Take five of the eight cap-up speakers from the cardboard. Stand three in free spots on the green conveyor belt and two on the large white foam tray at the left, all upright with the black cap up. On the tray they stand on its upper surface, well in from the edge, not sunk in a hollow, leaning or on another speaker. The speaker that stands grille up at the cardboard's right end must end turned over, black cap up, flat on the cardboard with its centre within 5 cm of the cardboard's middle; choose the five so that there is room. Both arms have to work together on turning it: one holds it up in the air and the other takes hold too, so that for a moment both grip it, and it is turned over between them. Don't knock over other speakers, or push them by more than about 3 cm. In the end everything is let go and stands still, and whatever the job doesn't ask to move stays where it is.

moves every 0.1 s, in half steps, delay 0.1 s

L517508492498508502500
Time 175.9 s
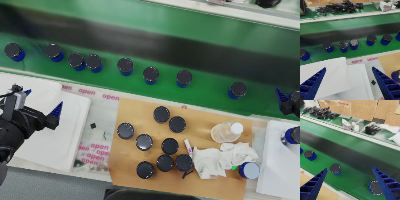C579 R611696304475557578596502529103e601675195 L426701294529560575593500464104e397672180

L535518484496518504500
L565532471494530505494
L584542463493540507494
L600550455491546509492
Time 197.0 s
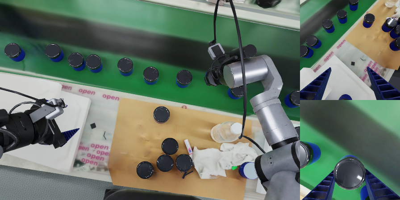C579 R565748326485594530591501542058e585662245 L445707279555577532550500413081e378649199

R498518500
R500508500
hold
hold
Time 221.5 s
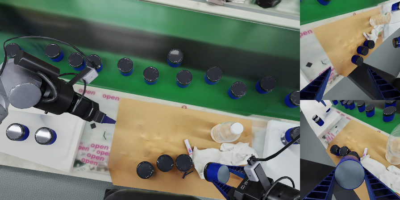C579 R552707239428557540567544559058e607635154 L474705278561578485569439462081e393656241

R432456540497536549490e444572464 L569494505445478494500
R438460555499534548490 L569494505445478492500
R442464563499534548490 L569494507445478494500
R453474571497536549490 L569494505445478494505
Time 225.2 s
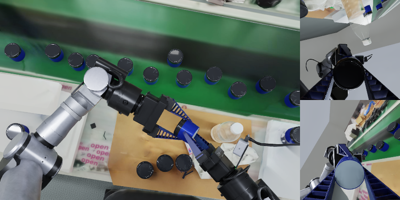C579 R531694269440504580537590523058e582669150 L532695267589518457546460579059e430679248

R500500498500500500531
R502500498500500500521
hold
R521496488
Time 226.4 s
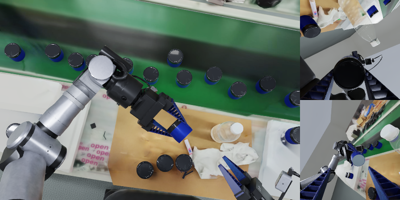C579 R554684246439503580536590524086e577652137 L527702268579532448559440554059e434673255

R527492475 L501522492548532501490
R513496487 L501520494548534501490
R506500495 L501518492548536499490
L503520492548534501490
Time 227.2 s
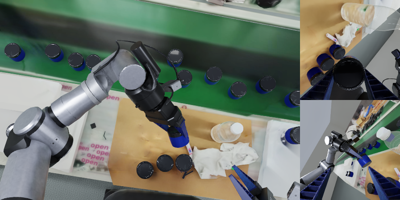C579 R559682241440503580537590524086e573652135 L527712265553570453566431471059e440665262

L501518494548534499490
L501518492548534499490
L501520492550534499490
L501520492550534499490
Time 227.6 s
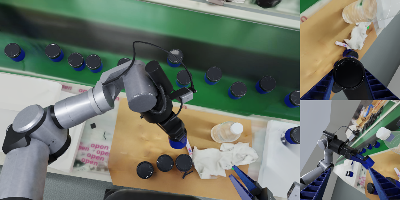C579 R559682241440504580537590524086e572652135 L527717264544584469554448434059e440664263

L503518494550534499490
L503518494550536501490
Re492510503 L501518492548536501490
Re492510503 L501518494544532499490
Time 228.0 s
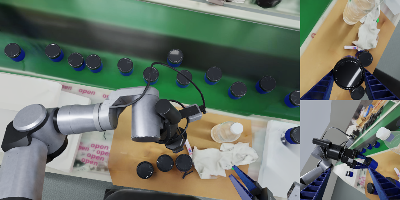C579 R559682241440504580537590523086e572652135 L527722264539592492535477409059e439664263

L501518494542530499490
L501534492524518499490
L501550488508508499490
L499562494
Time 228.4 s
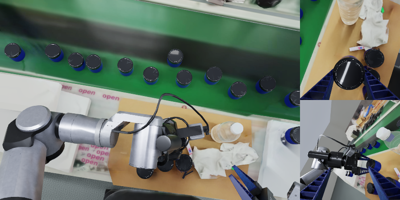C579 R559682241440504580537590524086e571653135 L528727263539592507519500402059e439666262

L500564498
L500564500
L500562500
L500546498
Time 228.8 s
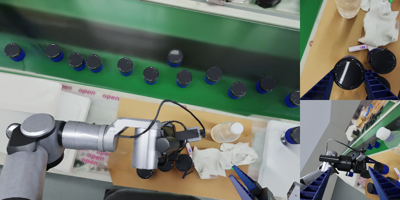C579 R559682241440504580537590524086e571653135 L528740263539592507518500402059e438671258

L498530500
L500520502
L500516502
L500508500
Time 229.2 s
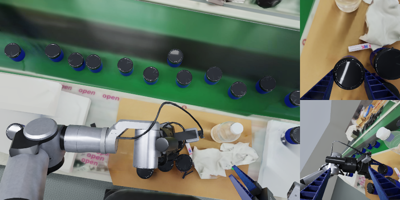C579 R559682241440504580537590524086e571653135 L527746263539592507518500402059e438674256

hold
hold
hold
L502500502500500500516
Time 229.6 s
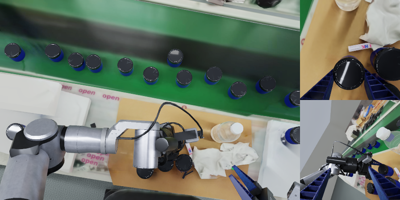C579 R559682241440504580537590524086e571653135 L527747263539592507518500402059e438674255

L502498500500500500516
L500496500500500500512
L500496500
L500478502
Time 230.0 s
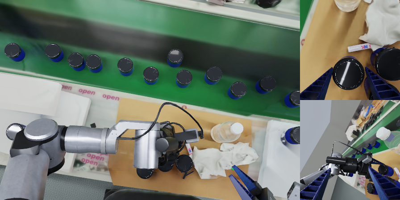C579 R559682241440504580537590524086e571653135 L528747263539592507518500402073e438674255

L498462502
L489434511
L475416515
L457414529
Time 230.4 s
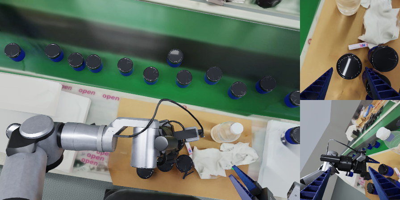C579 R559682241440504580537590524086e571653135 L526737263539592507518499402073e436671257

L440420537
L442438536
L453448529
L468466518
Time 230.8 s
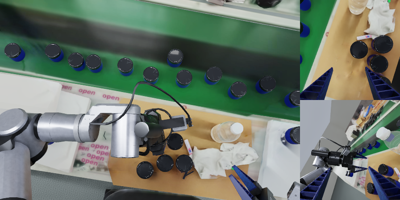C579 R559682241440504580537590524086e571653135 L514723269539592507518499402073e426664261

L481478514
L492490505
L496494504
hold
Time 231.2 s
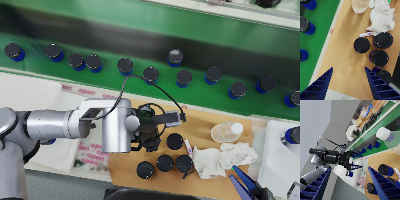C579 R559682241440504580537590524086e571653135 L511719272539592507518500402073e423662261

hold
hold
hold
hold
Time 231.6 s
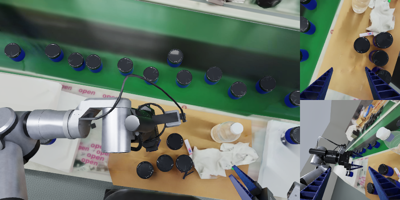C579 R559682241440504580537590524086e571653135 L511719272539592507518500402073e423662261

hold
hold
hold
hold
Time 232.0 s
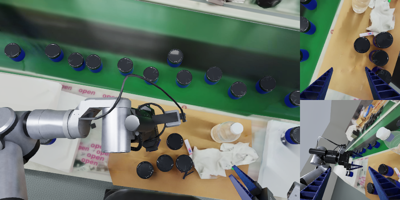C579 R559682241440504580537590524086e571653135 L511719272539592507518500402073e423662261

hold
hold
hold
hold
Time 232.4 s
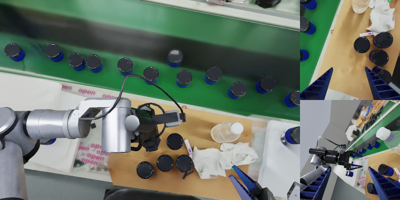C579 R559682241440504580537590524086e571653135 L511719272539592507518500402073e423662261

done
